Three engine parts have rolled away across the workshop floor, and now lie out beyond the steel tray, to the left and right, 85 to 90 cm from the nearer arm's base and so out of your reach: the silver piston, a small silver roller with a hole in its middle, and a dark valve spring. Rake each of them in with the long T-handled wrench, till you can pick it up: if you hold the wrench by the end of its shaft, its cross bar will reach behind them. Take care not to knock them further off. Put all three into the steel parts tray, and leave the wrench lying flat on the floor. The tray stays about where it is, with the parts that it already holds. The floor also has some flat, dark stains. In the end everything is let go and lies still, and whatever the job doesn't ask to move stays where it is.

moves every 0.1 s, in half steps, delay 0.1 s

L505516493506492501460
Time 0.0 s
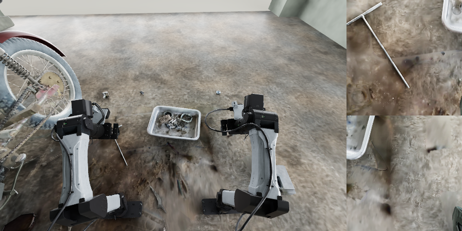C552 R569650345501588547600499502098 L421651340501590544600501496098

L508530485510484501460
L517554468520468503464
L521566457528454504481
L523586441532440505491
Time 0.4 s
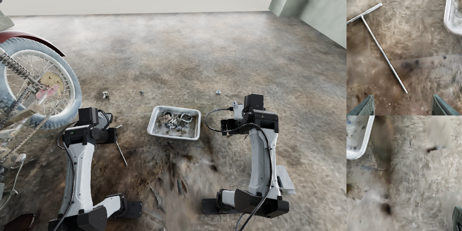C552 R569650345501588547600499502098 L426660337496585552600503503041

L515598438533428507500
L505612440533422509500
L491614448537416511500
L477614464537424511500
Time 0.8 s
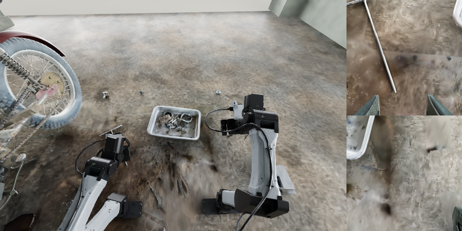C552 R569650345501588547600499502098 L435682325479577560596507526041

L471614480537432509500
L469604491532450505500
L474600498524466503500
L478586501516480502500
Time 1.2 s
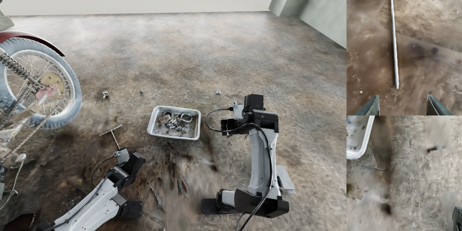C552 R569650345501588547600499502098 L434703323462569562587504549041

L482576497508488503500
L486554496503492505500
L488542496501494504500
L490520499504494503500
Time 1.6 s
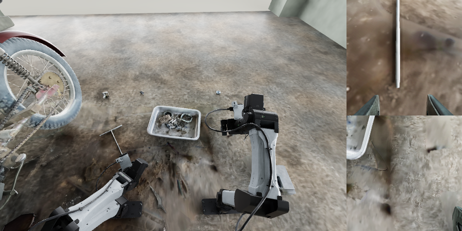C552 R569650345501588547600499502098 L433715323460568561586504551041

L490506499504494503500
L492498501506496503500
L494496501506496503500
L492498501506496503500
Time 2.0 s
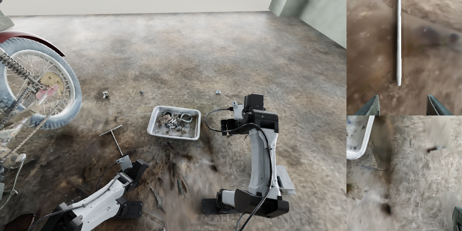C552 R569650345501588547600499502098 L432716323460568561586504552041

L492496501506496503500
L494498501
L496496501
hold
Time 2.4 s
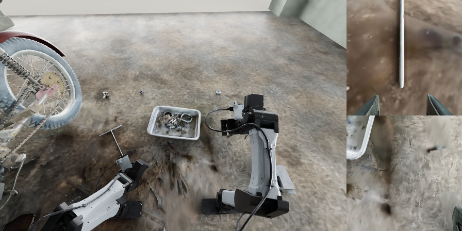C552 R569650345501588547600499502098 L432716323458566562585505553041

hold
hold
hold
L489508517
L479514531500502500500
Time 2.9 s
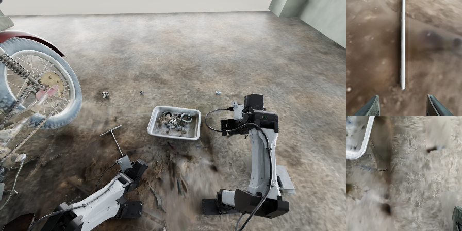C552 R569650345501588547600499502098 L432715324458565564584501554041

L470524538492506503500
L468534536485514506500
L482538526483516506500
L494542511481518505500
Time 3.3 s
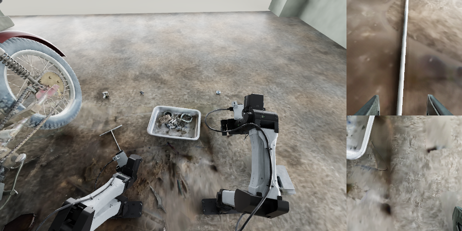C552 R569650345501588547600499502098 L425718331456563564582500557041

L504540503485516504500
L504538501490512503500
L505528497490510501500
L503518496490508501500
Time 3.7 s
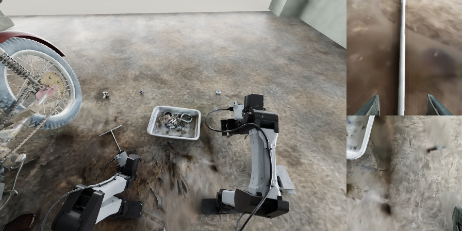C552 R569650345501588547600499502098 L425724332457565563584504554041

L504508501494506499500
L504506501496506499500
L504506501496504499500
L504504501496504499500
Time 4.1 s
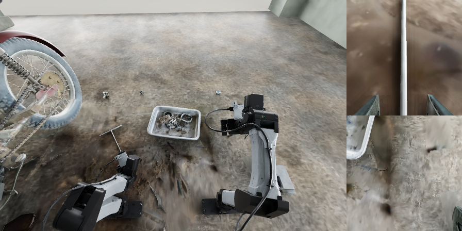C552 R569650345501588547600499502098 L425724332458566563585504553041

L504504501
hold
hold
hold
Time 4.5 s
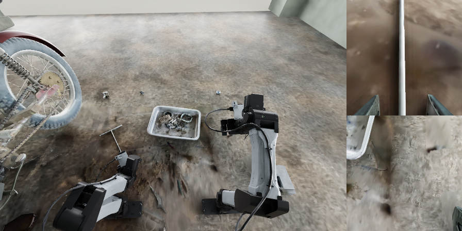C552 R569650345501588547600499502098 L426724331458566562585505552041

L500500502500500500460
L500500500500500500460
L500500500500500500486
L500500500500500500495
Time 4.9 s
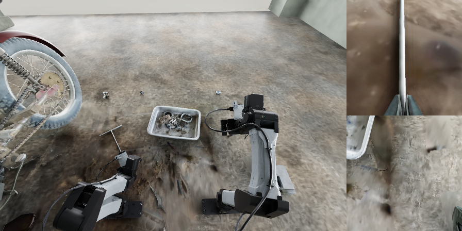C552 R569650345501588547600499502098 L425724332458566562585505552007

L500500500500500500495
L500500500500500500495
L501480504502500500495
L501458508504502503495
L500436540510506503495
L497422574515510506495
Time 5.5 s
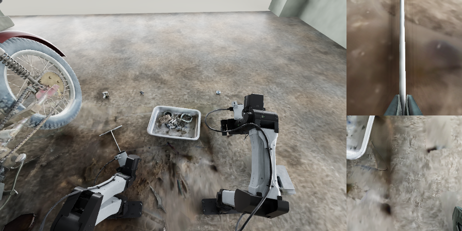C552 R569650345501588547600499502098 L425722331459568561586506551007

L496424625517516507495
L493434655519520509495
L494454665513526508495
L494466663509528509495
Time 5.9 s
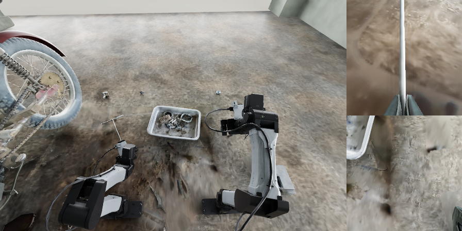C552 R569650345501588547600499502098 L424716352463563568589504545007

L498464667511530508495
L499458672515530506495
L499454674518530505495
L497452673518530505495
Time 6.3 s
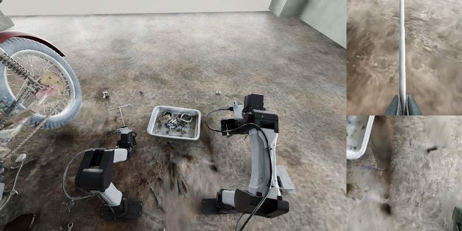C552 R569650345501588547600499502098 L422716377472562573595505532007

L499452674518530505495
L499450674518530503495
L499452672518530503495
L499454670518528503495
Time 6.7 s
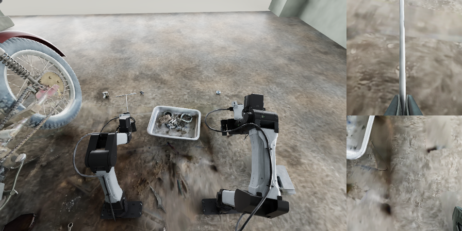C552 R569650345501588547600499502098 L420714404482559579598505519007

L498452663518528503495
L499450660518528501495
L501448642518524501495
L501448628518522501495
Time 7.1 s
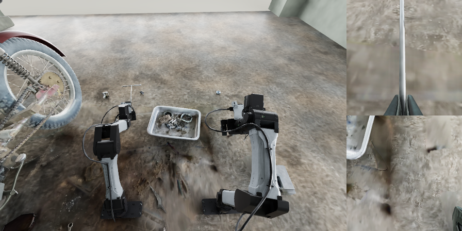C552 R569650345501588547600499502098 L418714428491557582600505507007

L503450602516516502495
L504452583516512502495
L505460551512508502495
L504468529510504501495
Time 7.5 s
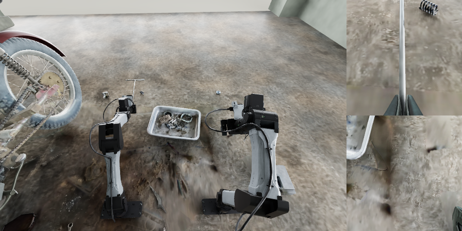C552 R569650345501588547600499502098 L419714440496556583600505501007

L504486501504502501495
L505498482498502500495
L506506473496502499495
L506496473498502500495
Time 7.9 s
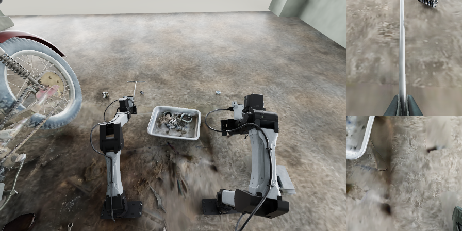C552 R569650345501588547600499502098 L419722436497562579600505500007

L503458492508500501495
L501432508514500500494
L503432510514500500494
L502432512514500500494
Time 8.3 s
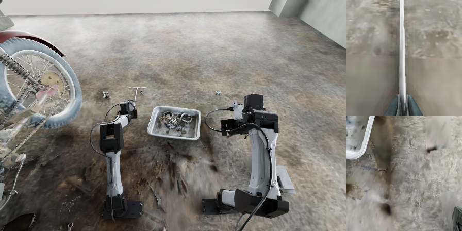C552 R569650345501588547600499502098 L419725434497564577600505500007

L500432512514500500494
L502432512514500500494
L502434512514500500494
L500444512512500500494
L501464508508500499494
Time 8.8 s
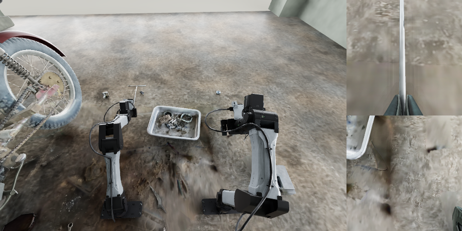C552 R569650345501588547600499502098 L419718435497560580600505500007

L501490504
L502506500
L502510500
L502510500
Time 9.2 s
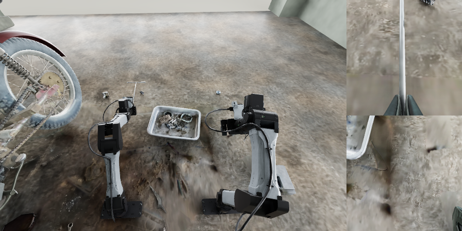C552 R569650345501588547600499502098 L419715435497559581600505500007

L502508500
L502508500
L502508500
L502508500
L500508500
L500508500
L502508500
L500508500
L500508500
L500506500
L500506500
L500506500
L505518493492502501494
L511530483486502500494
L511538477482502499494
L512538475482502499494
L511528465484502500495
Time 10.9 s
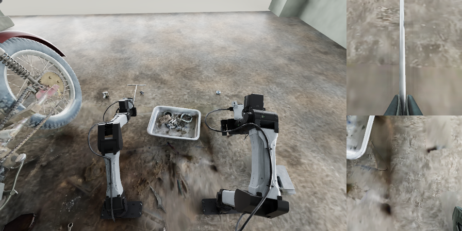C552 R569650345501588547600499502098 L420719432498564576600504500007

L511518453486502500495
L513508439486502500494
L516480436490502501494
L517474428488502500494
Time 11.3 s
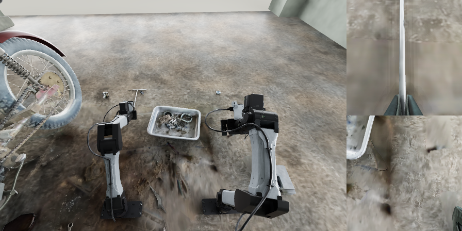C552 R569650345501588547600499502098 L420722426498569572600503499007

L515476425488502500494
L514476421490502501494
L512478417490502501494
L510478406490502503494
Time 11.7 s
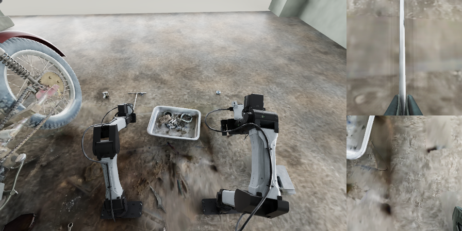C552 R569650345501588547600499502098 L421719415498572569600503499007

L509478398490502503494
L508480390490502503494
L504482387490502503494
L504484387492502503494
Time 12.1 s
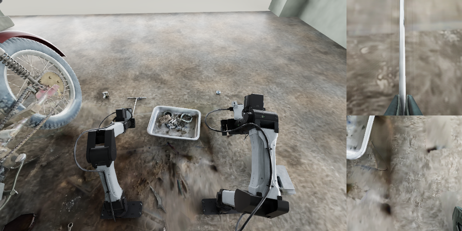C552 R569650345501588547600499502098 L423716399499575566600503499007

L504486387492502503494
L500488387492502503494
L498492389493502503494
L496494388493502503495
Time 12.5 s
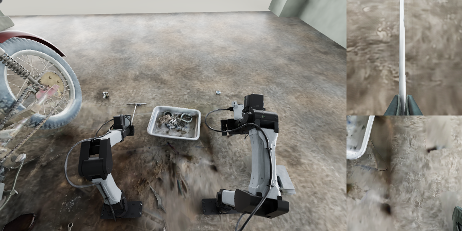C552 R569650345501588547600499502098 L424714382499578563600502499007

L494496388493502503494
L495498396
L496502406
L498504419
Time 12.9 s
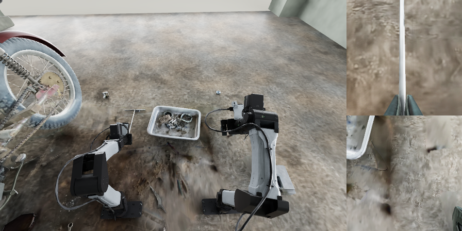C552 R569650345501588547600499502098 L424713366498578562600502500007

L499506427
L494504457502504502494
L490500486506504503495
L484498512514504502494
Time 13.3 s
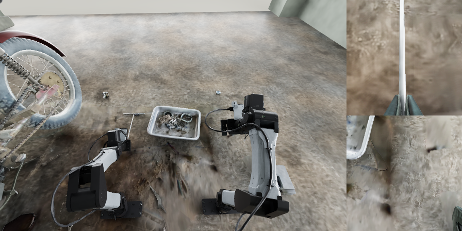C552 R569650345501588547600499502098 L423713360499578563600502500007

L482494526520504503495
L478506529518502503494
L476518525514500502494
L460520549510498501494
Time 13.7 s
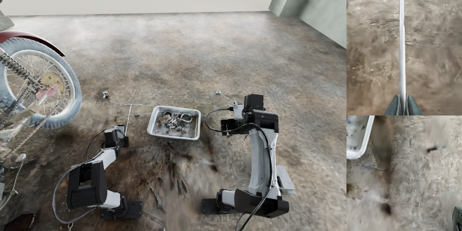C552 R569650345501588547600499502098 L419709369497565576600503501007

L445514575508494501495
L430500607510492501495
L420476632518490505494
L415464639519490505495
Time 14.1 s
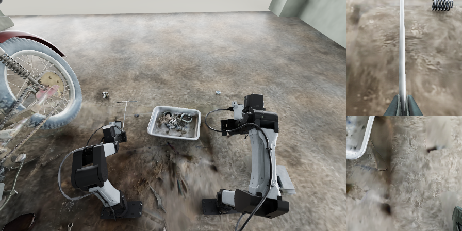C552 R569650345501588547600499502098 L410711384493562578600503506007

L415470637518488505495
L414476633518486503495
L414480631516486502495
L413482627514484502494
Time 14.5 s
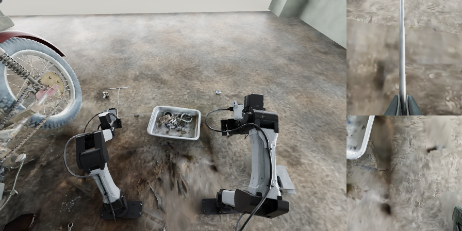C552 R569650345501588547600499502098 L397707409488553584599504511007

L409482626514482504495
L415484613512482504494
L421488600510482503495
L436492578505484505495
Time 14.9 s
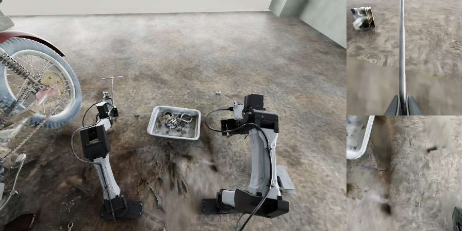C552 R569650345501588547600499502098 L386705430483546587598504517007

L446492565505486505495
L460500539501490506495
L471506520497492504494
L484526487490492501495
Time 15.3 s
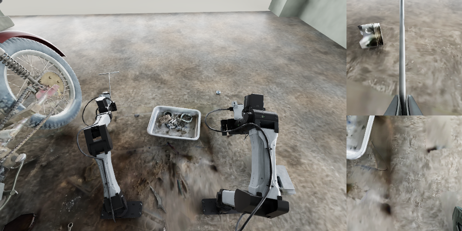C552 R569650345501588547600499502098 L381705439480544587598504520007

L493542467486494500495
L496548457484494500494
L498540455484494500495
L492496473493494503494
